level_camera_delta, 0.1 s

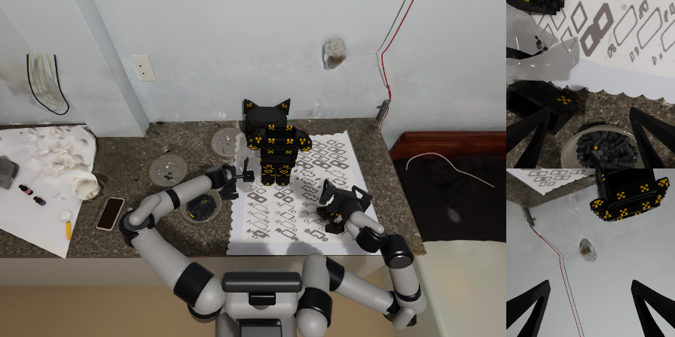R 259 715 399, -1 36 93, -96 -27 9, 89. L -85 1020 557, 19 97 15, 12 13 -98, 89. Camera 1140, 0 84 54, 100 0 0

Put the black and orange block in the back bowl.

R500500500500500500501 L540498492500502496501
